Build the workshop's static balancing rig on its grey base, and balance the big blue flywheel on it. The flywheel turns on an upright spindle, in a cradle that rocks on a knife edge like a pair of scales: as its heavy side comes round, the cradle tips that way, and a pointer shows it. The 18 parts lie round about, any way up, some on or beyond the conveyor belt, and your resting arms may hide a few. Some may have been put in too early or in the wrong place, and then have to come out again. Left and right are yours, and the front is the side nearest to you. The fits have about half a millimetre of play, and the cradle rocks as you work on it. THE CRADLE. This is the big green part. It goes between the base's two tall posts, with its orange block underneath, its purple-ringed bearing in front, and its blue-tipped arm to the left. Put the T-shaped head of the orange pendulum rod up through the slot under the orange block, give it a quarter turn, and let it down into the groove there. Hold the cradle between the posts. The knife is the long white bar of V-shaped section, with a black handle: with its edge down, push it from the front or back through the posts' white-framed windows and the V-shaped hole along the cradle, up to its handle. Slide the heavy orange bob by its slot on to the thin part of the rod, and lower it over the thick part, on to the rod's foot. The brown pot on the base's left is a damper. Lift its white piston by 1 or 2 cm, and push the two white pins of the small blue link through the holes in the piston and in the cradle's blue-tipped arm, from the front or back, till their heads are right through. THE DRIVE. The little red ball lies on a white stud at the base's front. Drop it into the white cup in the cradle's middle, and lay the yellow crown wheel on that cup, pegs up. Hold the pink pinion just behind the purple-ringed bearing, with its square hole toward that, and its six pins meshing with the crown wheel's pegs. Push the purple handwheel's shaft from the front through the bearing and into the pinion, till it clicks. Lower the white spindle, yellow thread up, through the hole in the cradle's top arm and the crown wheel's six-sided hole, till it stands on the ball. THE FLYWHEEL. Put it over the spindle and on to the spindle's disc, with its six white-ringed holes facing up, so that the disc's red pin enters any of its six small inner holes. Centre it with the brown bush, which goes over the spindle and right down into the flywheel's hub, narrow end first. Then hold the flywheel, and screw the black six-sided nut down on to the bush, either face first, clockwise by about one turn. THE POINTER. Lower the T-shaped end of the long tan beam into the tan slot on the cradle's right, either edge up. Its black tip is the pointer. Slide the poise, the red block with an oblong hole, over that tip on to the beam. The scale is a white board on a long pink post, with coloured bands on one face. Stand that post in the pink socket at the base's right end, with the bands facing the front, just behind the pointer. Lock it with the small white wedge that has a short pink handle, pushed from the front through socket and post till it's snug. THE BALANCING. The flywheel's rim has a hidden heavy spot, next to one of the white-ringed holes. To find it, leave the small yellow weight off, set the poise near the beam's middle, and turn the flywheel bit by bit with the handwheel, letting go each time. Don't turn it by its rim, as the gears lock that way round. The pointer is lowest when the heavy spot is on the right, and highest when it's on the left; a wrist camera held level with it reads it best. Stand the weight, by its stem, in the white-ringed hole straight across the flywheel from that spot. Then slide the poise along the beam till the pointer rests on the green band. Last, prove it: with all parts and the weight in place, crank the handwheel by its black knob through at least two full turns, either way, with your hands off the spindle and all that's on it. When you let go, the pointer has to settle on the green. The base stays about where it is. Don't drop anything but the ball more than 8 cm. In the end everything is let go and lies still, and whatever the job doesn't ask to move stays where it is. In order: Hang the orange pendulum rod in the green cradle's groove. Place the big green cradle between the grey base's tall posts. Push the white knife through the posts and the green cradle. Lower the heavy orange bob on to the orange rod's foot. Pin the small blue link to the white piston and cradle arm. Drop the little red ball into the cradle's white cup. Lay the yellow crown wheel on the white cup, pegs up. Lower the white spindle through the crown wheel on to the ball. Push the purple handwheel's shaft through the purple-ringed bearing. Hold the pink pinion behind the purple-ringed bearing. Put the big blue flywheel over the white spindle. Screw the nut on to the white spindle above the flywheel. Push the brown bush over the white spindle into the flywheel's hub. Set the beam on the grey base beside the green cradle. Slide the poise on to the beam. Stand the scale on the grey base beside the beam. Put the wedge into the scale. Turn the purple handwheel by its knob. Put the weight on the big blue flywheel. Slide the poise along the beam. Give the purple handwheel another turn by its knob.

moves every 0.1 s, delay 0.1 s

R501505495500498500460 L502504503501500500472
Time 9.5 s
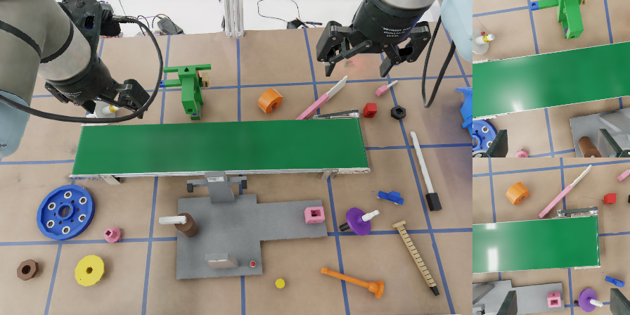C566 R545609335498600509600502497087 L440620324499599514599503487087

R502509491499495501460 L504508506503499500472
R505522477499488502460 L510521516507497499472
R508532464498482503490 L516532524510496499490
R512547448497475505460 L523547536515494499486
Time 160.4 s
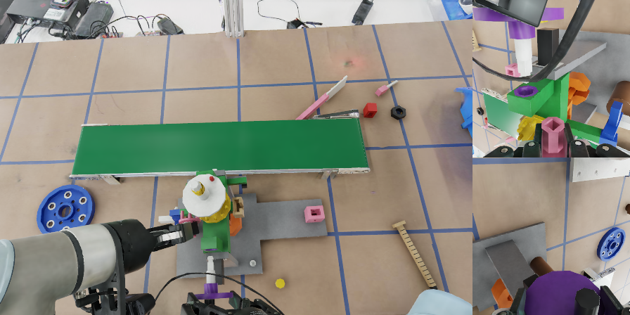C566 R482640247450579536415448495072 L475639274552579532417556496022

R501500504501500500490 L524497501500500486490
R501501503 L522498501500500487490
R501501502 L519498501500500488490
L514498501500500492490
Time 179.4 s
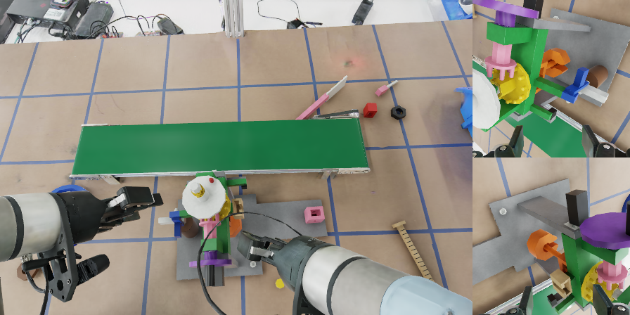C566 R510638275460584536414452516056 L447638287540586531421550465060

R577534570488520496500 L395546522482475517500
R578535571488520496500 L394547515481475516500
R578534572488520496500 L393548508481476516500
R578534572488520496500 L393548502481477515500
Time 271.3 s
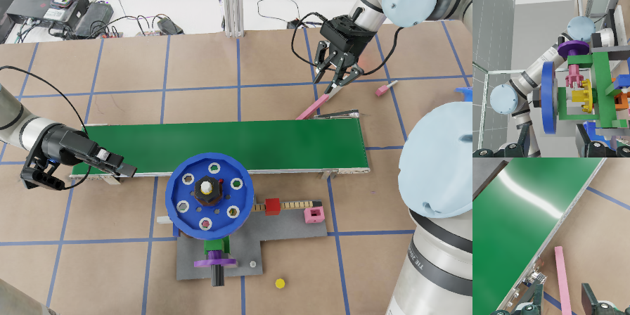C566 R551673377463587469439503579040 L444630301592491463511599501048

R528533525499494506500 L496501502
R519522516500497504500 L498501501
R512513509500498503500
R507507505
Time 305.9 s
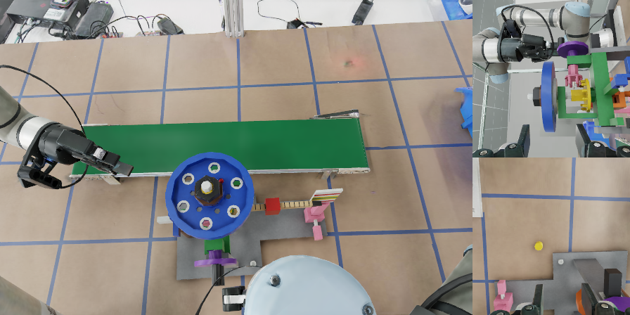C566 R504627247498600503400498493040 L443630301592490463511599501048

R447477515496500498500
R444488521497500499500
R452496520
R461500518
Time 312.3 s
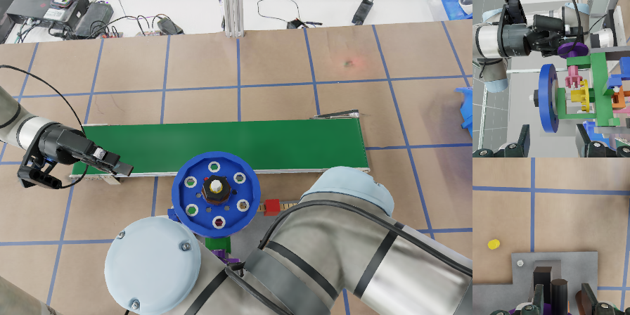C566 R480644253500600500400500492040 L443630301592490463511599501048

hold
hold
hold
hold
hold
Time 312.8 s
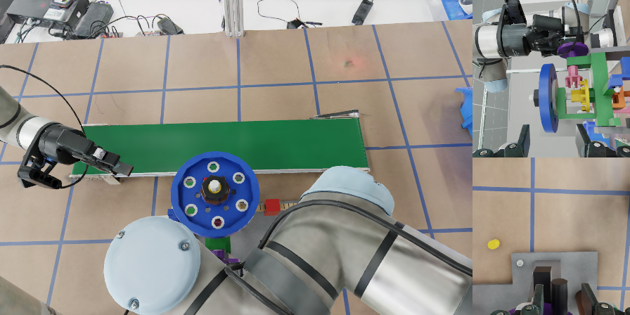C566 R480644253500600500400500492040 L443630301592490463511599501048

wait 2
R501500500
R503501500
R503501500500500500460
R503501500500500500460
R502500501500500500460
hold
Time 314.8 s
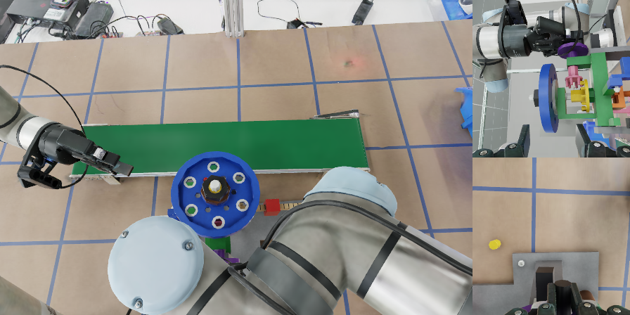C566 R481644254500600500400500492017 L443630301592490463511599501048

R511508501
R513509501
R515507501
R516506501
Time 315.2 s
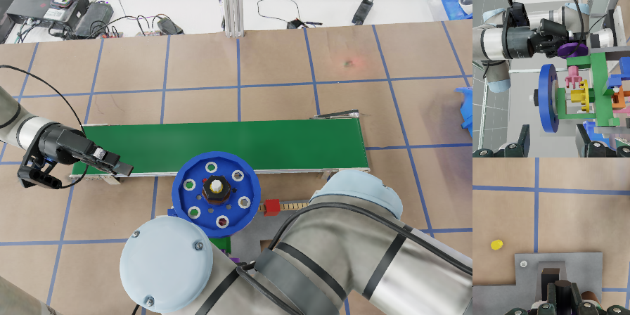C566 R484646254500600500400500492017 L443630301592490463511599501048

R516503501
R517501501
R517499501
R517497501
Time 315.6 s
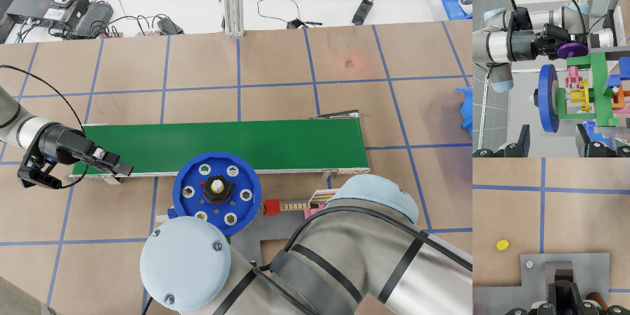C566 R488647254500600500400500492017 L443630301592490463511599501048

R516494501
R515492501
R514490501
R513488501
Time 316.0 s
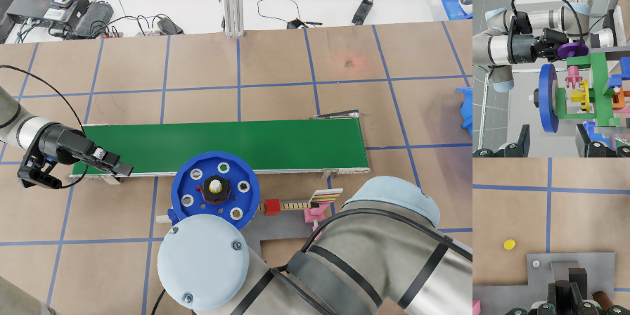C566 R491645254500600500400500492017 L443630301592490463511599501048

R510486501
R508485501
R504484500
R501483500
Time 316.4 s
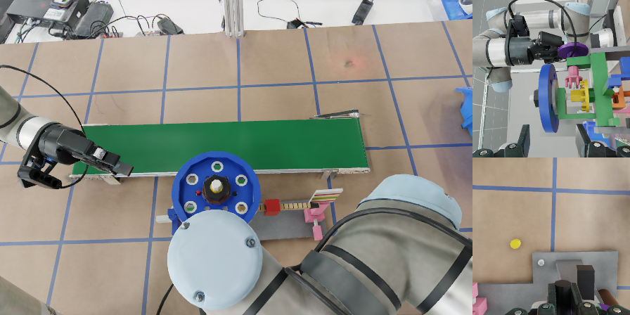C566 R493642254500600500400500492017 L443630301592490463511599501048

R498483500
R496483500
R494484500
R493485500
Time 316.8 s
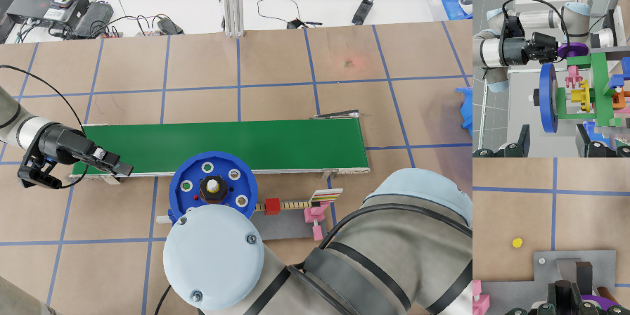C566 R493638254500600500400500492017 L443630301592490463511599501048

R494489500
R496493500
R498496500500501500523
R499498500500501500523
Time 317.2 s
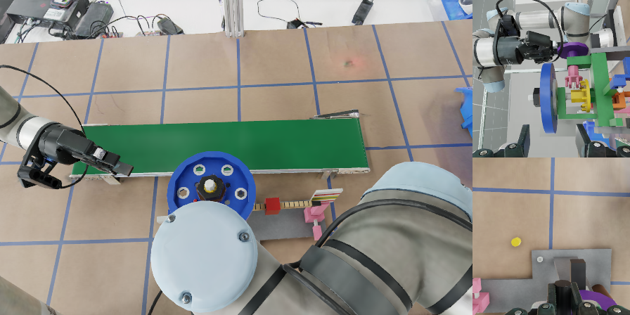C566 R492636254500600500400500492017 L443630301592490463511599501048

R499499500500500500523
R499499500500500500523
R499500500500500500518
hold
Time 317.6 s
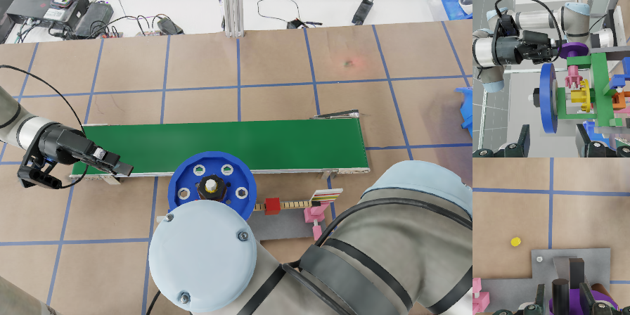C566 R491635254499600500400499493040 L443630301592490463511599501048

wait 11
R501500494
R501499488
R503499476
R504498465
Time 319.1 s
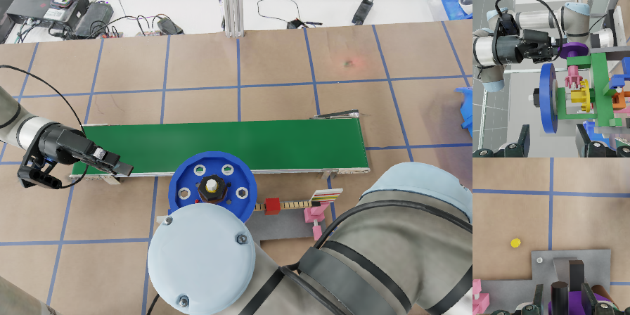C566 R492636253500600500400499493040 L443630301592490463511599501048

R509503465501499500500
R513508468502498500500
R523518478503496500500
R531527486505494501500
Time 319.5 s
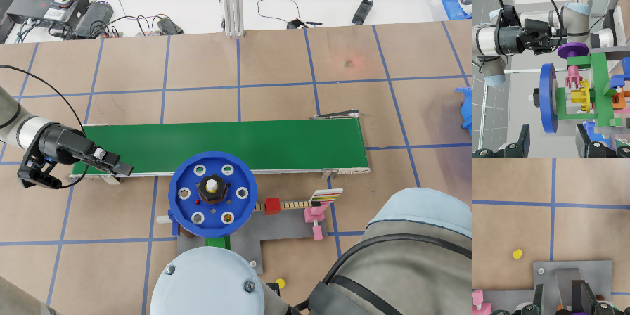C566 R494637245500600500400500492040 L443630301592490463511599501048

R541542495507492501500
R549554501509490502500
R550567507510488502500
R548577511510487502500
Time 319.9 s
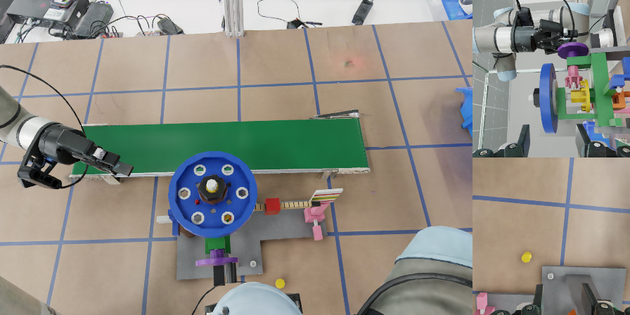C566 R504647244498600506401499484040 L443630301592490463511599501048

R541583516510487502500
R535585519510488502500
R528579520509489502500
R523571519508490501500
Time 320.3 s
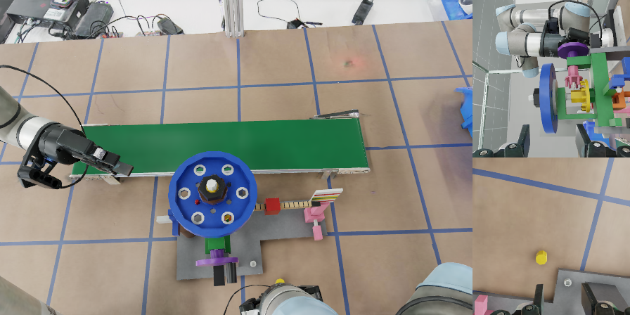C566 R514670248495599515404499473040 L443630301592490463511599501048

R517556515506492501500
R513542511505494501500
R508527507503496500500
R505516504
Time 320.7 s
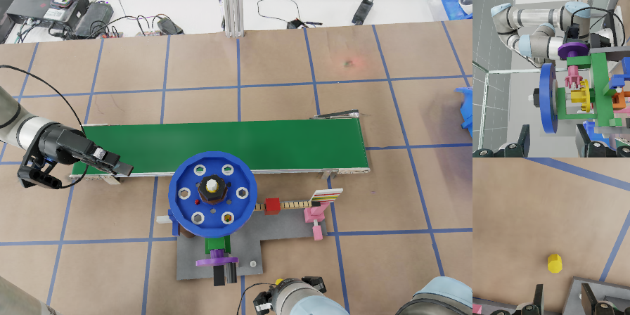C566 R517680251493598519405500468040 L443630301592490463511599501048

R503508502
R501504501
hold
hold
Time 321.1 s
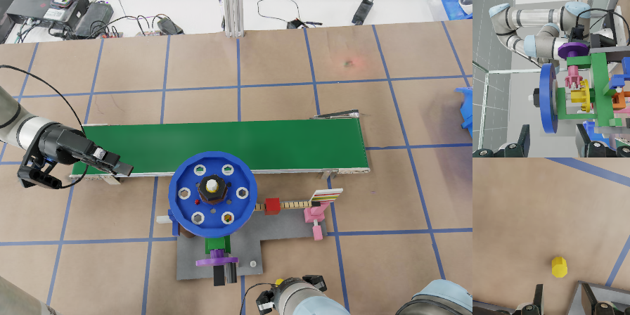C566 R518682252493598519406500467040 L443630301592490463511599501048

hold
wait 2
R500504501
R499509502
R499518504
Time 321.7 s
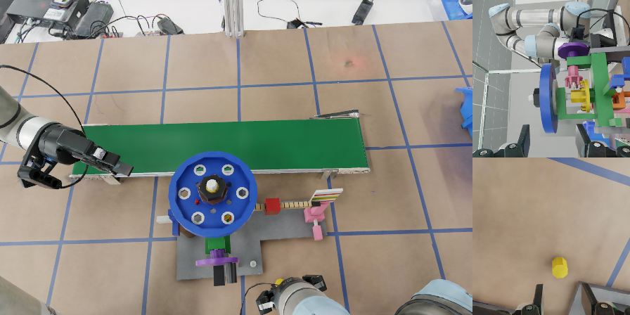C566 R518683252493598519406500467040 L443630301592490463511599501048

R498525505
R498527506
R498528505
R498527505
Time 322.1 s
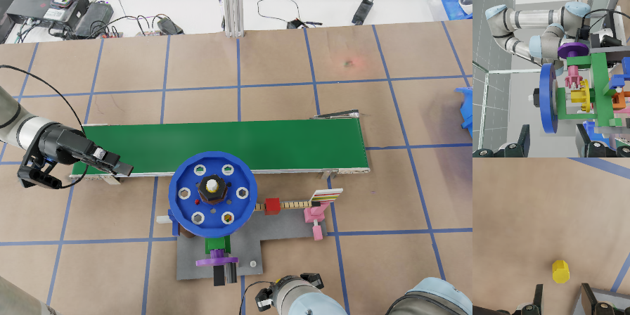C566 R517689253493598519406500467040 L443630301592490463511599501048

R498526504
R498523504
R499520503
R499514502
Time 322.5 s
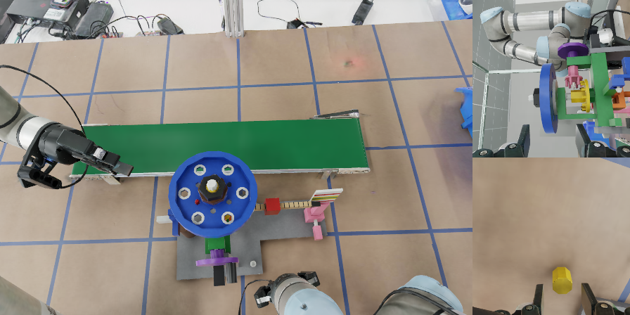C566 R517695254493598519406500467040 L443630301592490463511599501048

R499509501
R500505501500499501460
R500503500500499501460
R500502500500499500460
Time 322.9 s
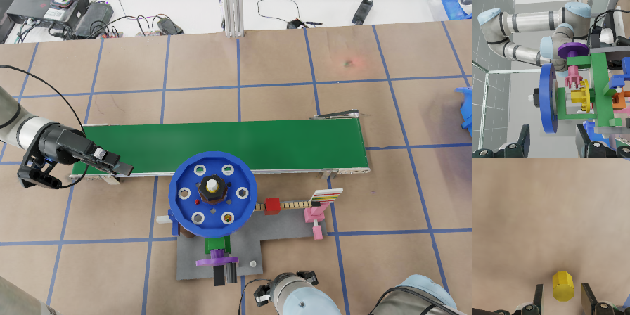C566 R517697255493598519406500466040 L443630301592490463511599501048

hold
R500500500500500500472
R500500500500500500479
R500500499500500500480
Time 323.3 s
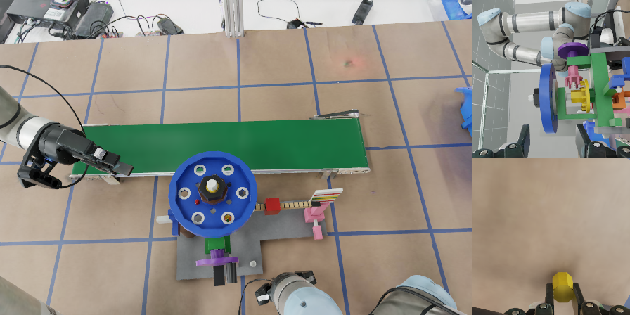C566 R517697255493598520406500466020 L443630301592490463511599501048

R500500499500500500480
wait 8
R500493499
R500487499
R501472500500502500490
R500458501500503500490
R503438501500508500490
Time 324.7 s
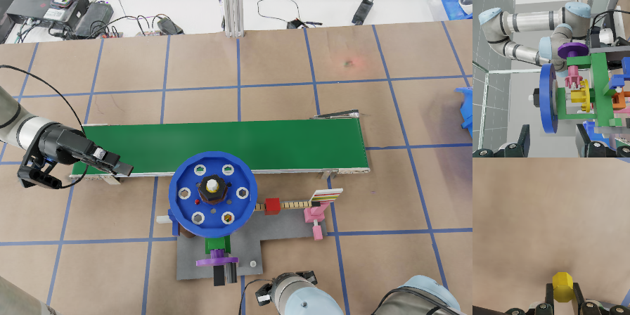C566 R517692255493598519406500467020 L443630301592490463511599501048

R505421501500513501490
R507408502500517501490
R508399502500520501490
R506393502499522501490
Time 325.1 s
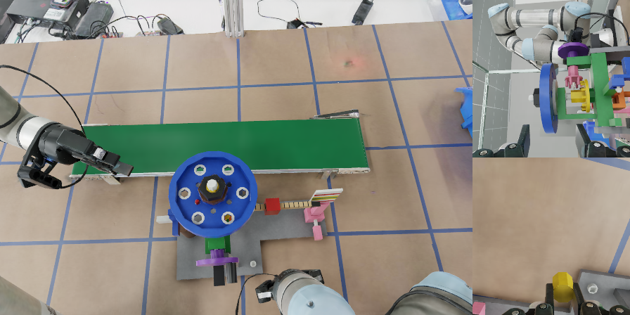C566 R518675256494598520403499477020 L443630301592490463511599501048

R503390502499523501490
R495389501499524501490
R489388499500524501490
R481390499500525501490
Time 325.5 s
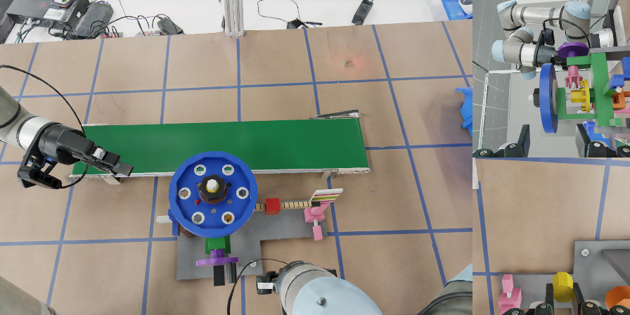C566 R517646257498598520400498499020 L443630301592490463511599501048

R474391500500525501490
R468401504500524501490
R463411508499523501490
R457429514499521501490
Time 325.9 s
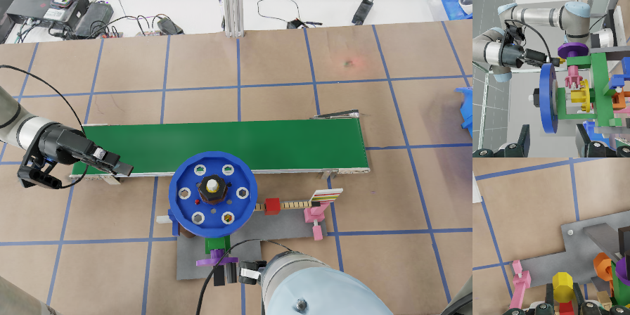C566 R511624257501598519401497516020 L443630301592490463511599501048

R453445518499520501490
R446462525500519501490
R441475530500518501490
R441485535500516501490
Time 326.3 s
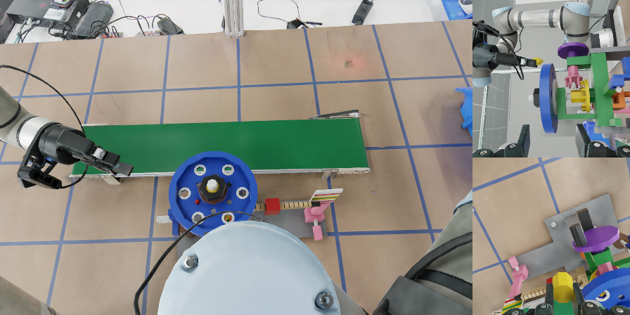C566 R499612262503598518405497532020 L443630301592490463511599501048

R442492538500515501490
R450499539500513500490
R458505540500511500490
R470513533500508500490
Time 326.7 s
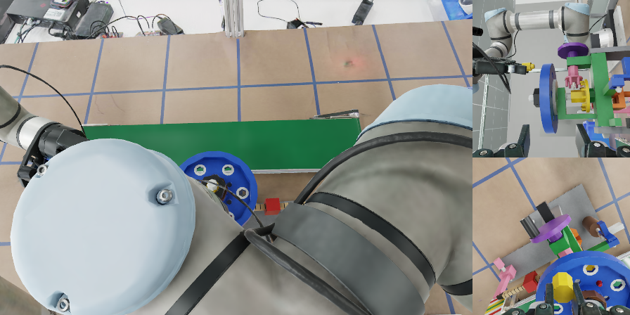C566 R485611272504598518410496544020 L443630301592490463511599501048

R479520526500506500490
R487521517500504500490
R493522510
R497516505
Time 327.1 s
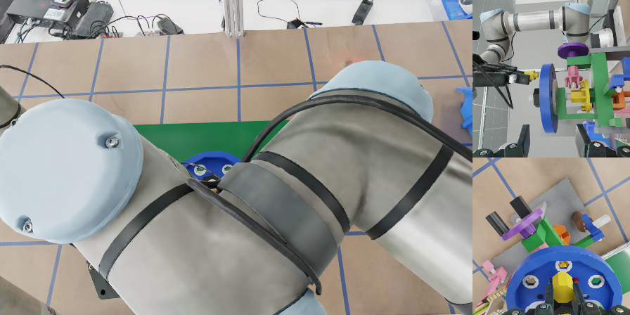C566 R480616278505598517412496548020 L443630301592490463511599501048

R499511502
R500505501
hold
hold
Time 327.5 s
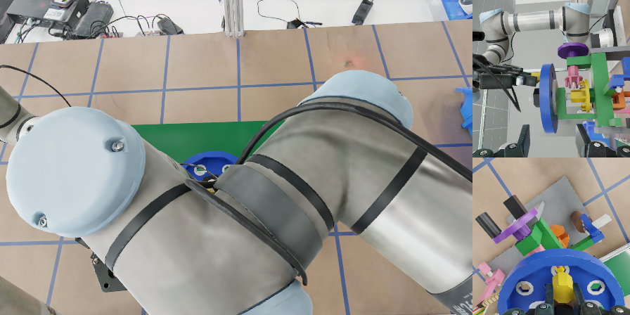C566 R480619278505598517412496548020 L443630301592490463511599501048

hold
hold
hold
hold
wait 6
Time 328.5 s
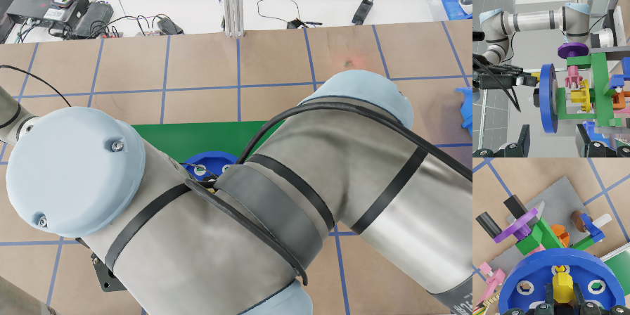C566 R480618278506598517412496548021 L443630301592490463511599501048

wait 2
R500503499
R500505498
R499506498
R499507498
R499506498
R500504499
R500503499
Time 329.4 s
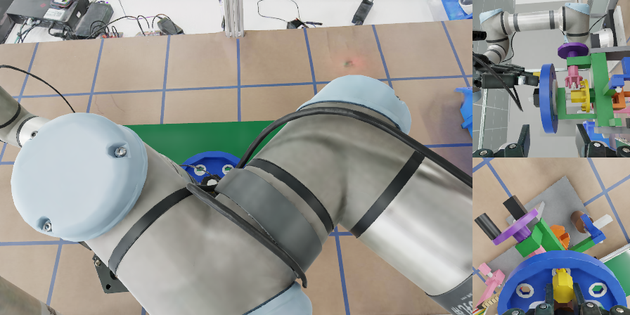C566 R480620278505598517412496548021 L443630301592490463511599501048

R500502499
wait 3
R500502500
R500502500
R500503500
R499504500
R499504500
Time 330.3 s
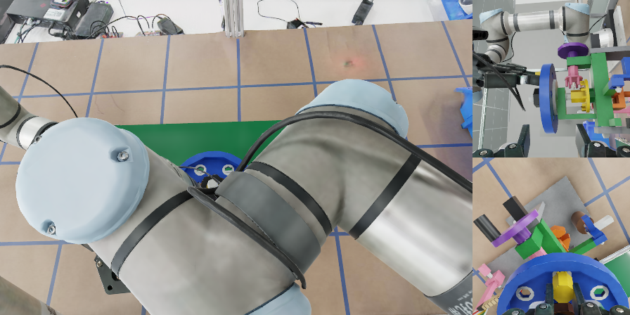C566 R480621278506598517412496548021 L443630301592490463511599501048

R499504500
R500503500
R500503500
R500502501
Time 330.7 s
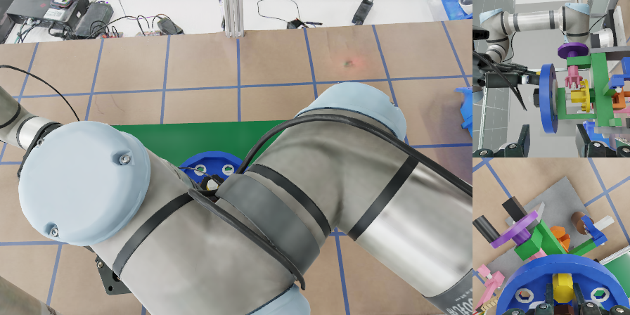C566 R480621278505598517412496548021 L443630301592490463511599501048

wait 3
R500502500
R500503500
R500504500
R500505500
R500504500
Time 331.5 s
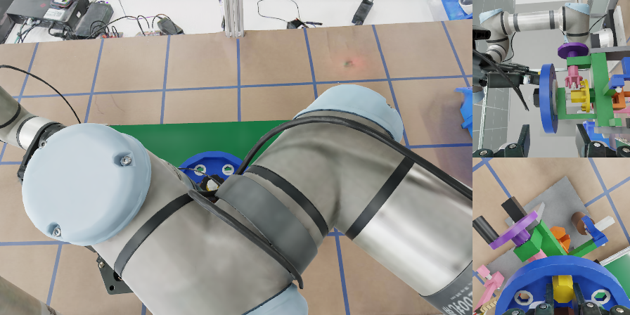C566 R480622278506598517412496548021 L443630301592490463511599501048

R500502500
R500501500500500500514
R500500500500500500512
R500500500500500500512
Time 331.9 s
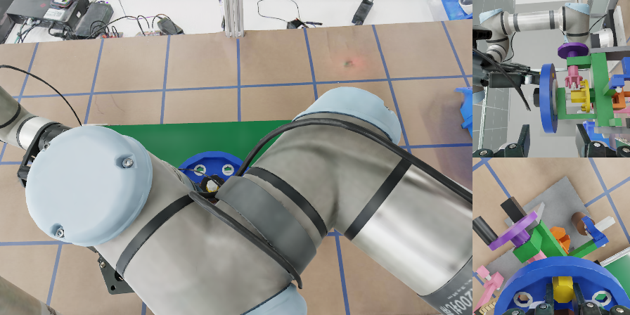C566 R480623278505598517412496548021 L443630301592490463511599501048

R500500500500500500512
R500500500500500500511
hold
hold
